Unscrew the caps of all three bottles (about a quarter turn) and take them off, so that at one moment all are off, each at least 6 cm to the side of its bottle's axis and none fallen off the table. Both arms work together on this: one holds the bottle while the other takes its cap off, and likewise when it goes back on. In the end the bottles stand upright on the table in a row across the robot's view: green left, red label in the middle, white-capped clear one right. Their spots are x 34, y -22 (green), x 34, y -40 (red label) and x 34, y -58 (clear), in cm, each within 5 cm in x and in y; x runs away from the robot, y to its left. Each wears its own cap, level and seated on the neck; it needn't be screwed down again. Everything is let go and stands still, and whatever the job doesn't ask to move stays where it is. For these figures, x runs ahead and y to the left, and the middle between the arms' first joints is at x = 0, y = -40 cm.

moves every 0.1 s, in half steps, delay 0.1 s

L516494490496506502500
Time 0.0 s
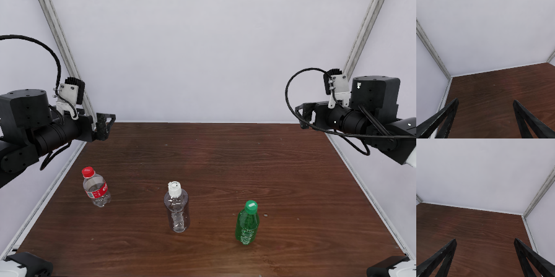C539 R572582386483533593598500518093 L425583378523526594597502476093

L534490478490512502500
L559492466483520502500
L580488460480526496500
L602494452474532500495
L617508447468536504495
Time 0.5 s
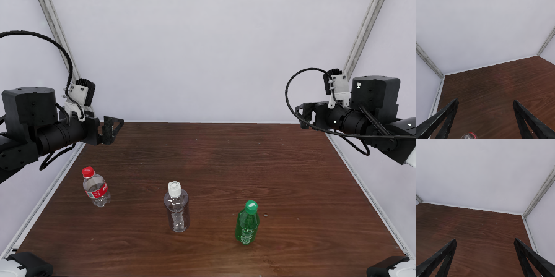C539 R572582386483533593598500518093 L436583373534535587593501464092

L629514438465540510494
L630516434467542514500
L627518431468542517500
L626518430469540518500
L628520427473540520494
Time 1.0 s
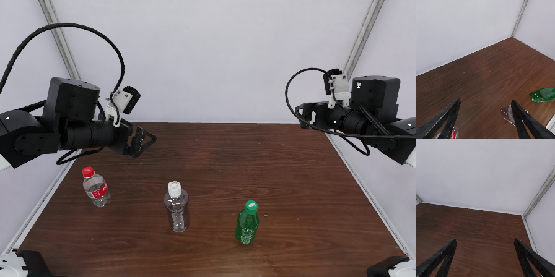C539 R572582386483533593598500518093 L463588361552556565578500437086

L629520423476540519494
L626520417478540521494
L626516417479538519500
L624516413483542520500
L621518408486546523500
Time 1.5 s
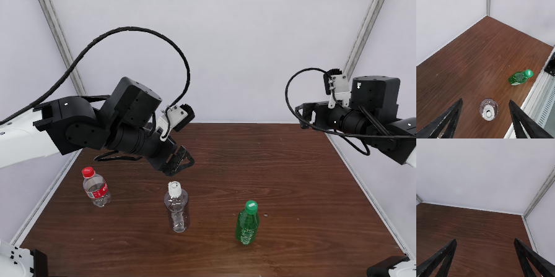C539 R572582386483533593598500518093 L490594346557571541558500419079

L618522405488546521495
L615522406489544522495
L604530415491542521494
L595536423491540521500
L584536452495534509500
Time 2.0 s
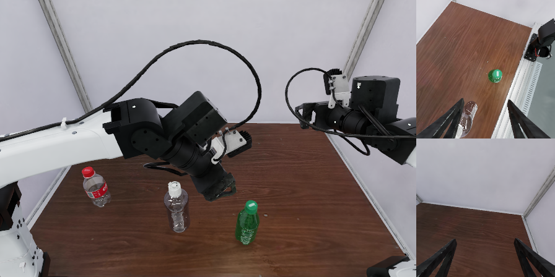C539 R572582386483533593598500518093 L513601331555581521536500407072

L580530476498528499500
L550540487498520499500
L533544491500514500500
L522524492500510497500
L515516492500508497500
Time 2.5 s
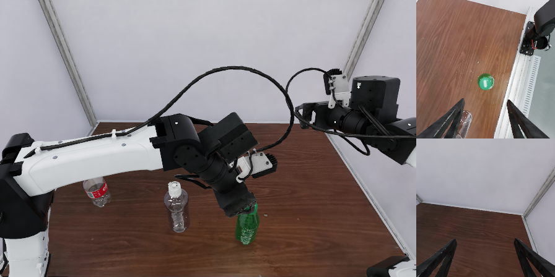C539 R572582386483533593598500518093 L521611329552584515528500404072

L510504503500504497500
L506500515500502497500
L504500514
L505500507
L505500507
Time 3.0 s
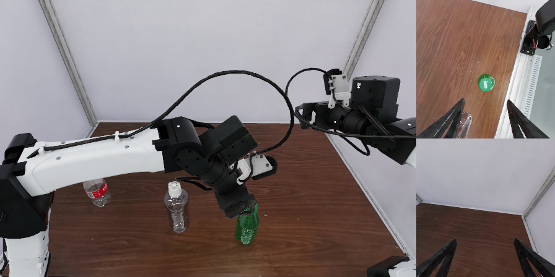C539 R572582386483533593598500518093 L521611330552584515528500404072

L506500502
L506500502
L506500502
L506500502
L506500502
L506500502
L505500504
L506498502
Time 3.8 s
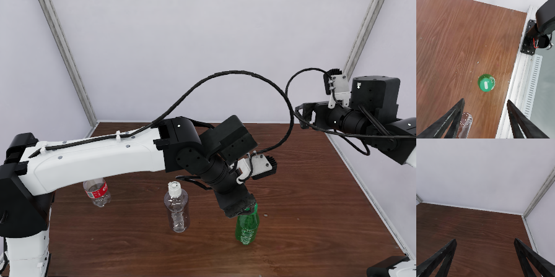C539 R572582386483533593598500518093 L522612330552584514527500404072

L504494501
L503494500
L503492500
L503492500
L502492501
L506498502
L509504502
L520522504
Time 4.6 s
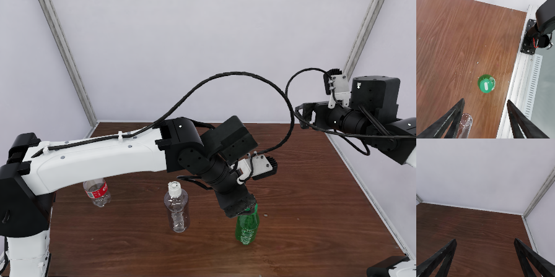C539 R572582386483533593598500518093 L522612330553584514526499403072

L529538506
L530548507501500498487
L527550505500500500487
L519538503500500500489
L516520500
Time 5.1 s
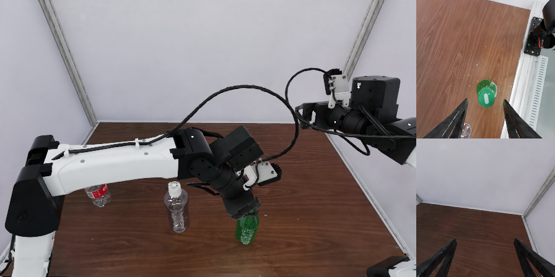C539 R572582386483533593598500518093 L527620332552584514526499403059

L508510499
L504504498
L501506496
L499506494
L498506496
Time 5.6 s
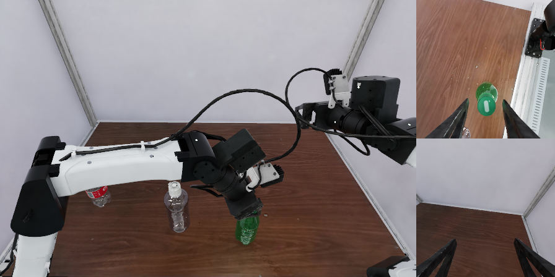C539 R572582386483533593598500518093 L528621332554583514526500403057

L498506496
L498506496
L498506496
L498506496
L498506496
L498506496
L498506496
L498506496
L498506496
L498504496
L500502497
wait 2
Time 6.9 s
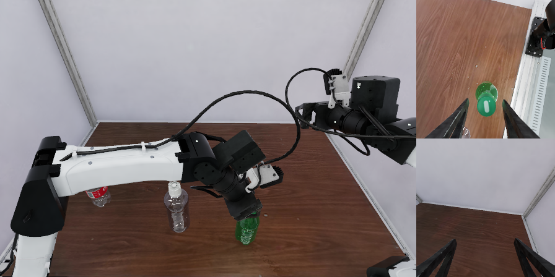C539 R572582386483533593598500518093 L528622332553584514526499403057

hold
L503498497501500498460
L503498497501500498460
L501500498501498498460
L499498502500498500472
L499498502500498500472
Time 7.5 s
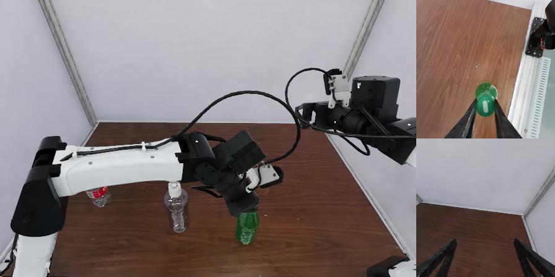C539 R572582386483533593598500518093 L528622332553583514526500403029

L497498500500498500472
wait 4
R480506499500488497500 L491480498500498503490
R461512496499478494500 L485462496499498504490
R434526498499466494500 L484440497
R415540499498460496500 L486418498
R381552500501448498500 L459420515500500503490
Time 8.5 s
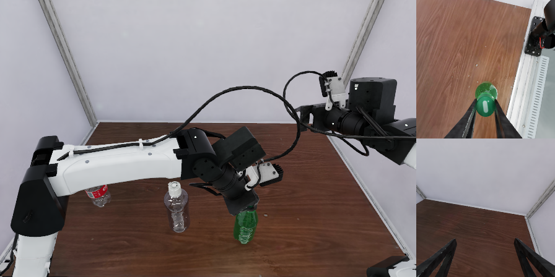C539 R567586386475536590596498527093 L527616332553584514526499403029

R358556499503440500500 L425436528498500506490
R346556497506434502500 L400452560500504503490
R344550497507432504500 L388436594505504491490
R339522499515432507500 L379432608508506484490
R337496502521432512500 L379440605508510484490
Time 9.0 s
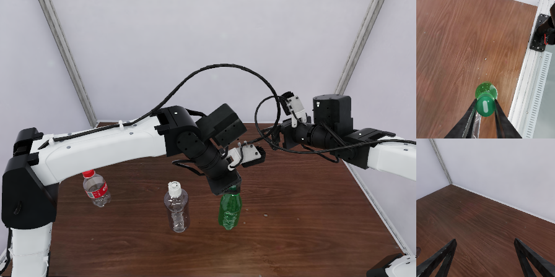C539 R543603387447542574581500559093 L511611345550586514529499404029

R338496495524432515500 L382458592509514486490
R339496494526434516500 L387472586507516488490
R342498486526434519500 L371486562501514496490
R344504482526434519500 L353490539494514501490
R350508477523436522500 L349482525496514499490
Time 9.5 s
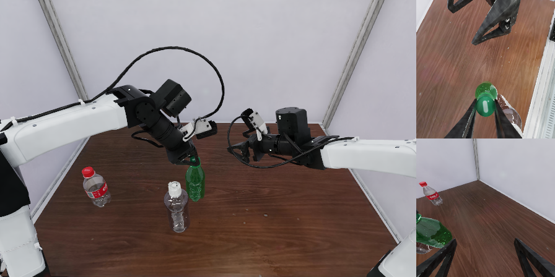C539 R516617386422539550554501584093 L485612365550585514531498405029

R354510472525436523500 L351476517497514495490
R359512469524438528500 L362478513498512493490
R363512464523438529500 L373486512499512492490
R366512461517440532500 L412500515508514491490
R370512460513442534500 L444508521516514487490
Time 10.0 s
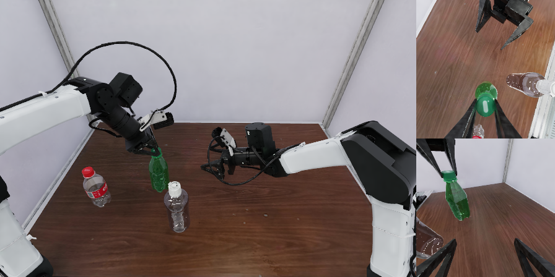C539 R493632382407530522524502597093 L457613373550586514533496406029

R378506459512446533500 L481516510516516487490
R388504459510448532500 L502512507516514487490
R402492465508458528500 L513502503513512487490
R414484473508466522500 L510494503512508489490
R433478486507484516500 L509482502510506488490
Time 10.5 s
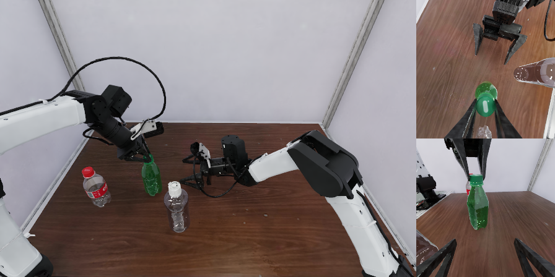C539 R474641378402517498498501600093 L454622375552585514529498404029

R449476499507496511500 L506480499508504491490
R467474502504502508500 L504492498502504494490
R478476505502502507500 L504502498498504496490
R490498497499502502500 L504502498498504496490
R496518489494500498500 L503502497498504496490
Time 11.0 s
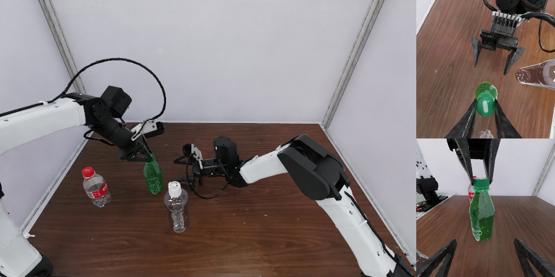C539 R469641378401515497497500600093 L454622375553584515528500404029

R496516489 L503502497498504496490
R496516489 L503502497497504497490
R496514489 L503502497497504497490
R495510491 L501502496
R495510491 L501502496
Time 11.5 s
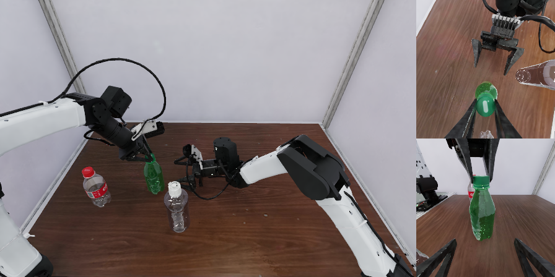C539 R469642378401515497497500600093 L454622375553583515528500404029

R495508491 L501502496
R495508491 L503502497
R495508491 L501502496
R495508491 L501502496
R495508491 L501502496
R495508491 L501502496
R494506492 L501502496
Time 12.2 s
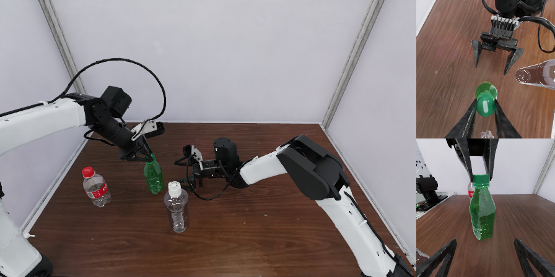C539 R469643377401516497497502600093 L455622375553583515527500404029

R495502493 L501500496
R497498497 L501500496
R499496502 L501502496
R500496500 L501502496
R500496500 L501502496
L501500496
R500496500 L501500496
R497496500 L501502496
R499496502 L501502496
R499496502 L501502496
R500496500 L501500496
R487488503503500503500 L501500498
R476482506505500507500 L500500500500500500490
R456488503505500509500
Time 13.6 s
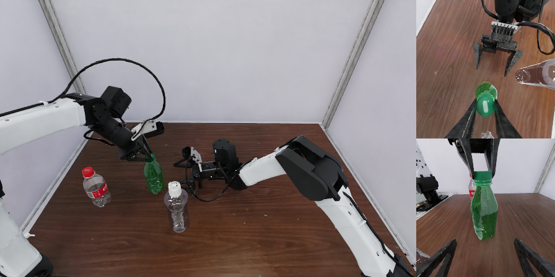C539 R469644376401516496497502600093 L455622375554583514527499404029

R436492502505500512500
R425494500504500514500
R419496500504500514500
R429490504503502513500
R438484509504504511500
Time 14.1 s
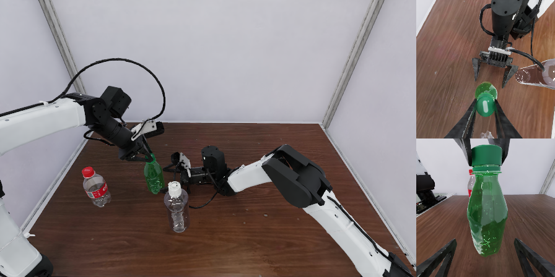C539 R456649375401512495495502600093 L455622375554583514527499404029

R457480511504504511500
R469474513505504509500
R480474512504502508500
R487474510503502505500
R492482506502502504500
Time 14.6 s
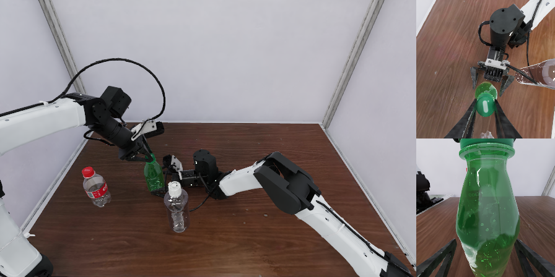C539 R452650375401510496496502600093 L455622375554583514527499404029

R496492505502502501500
R496492502
R496492502
R496492502
R496492502
R496492502
R496490502
R496492502
R496492502
R497492500
R497492500
R497492500
R496492499
R496492499
R497496500502498501460
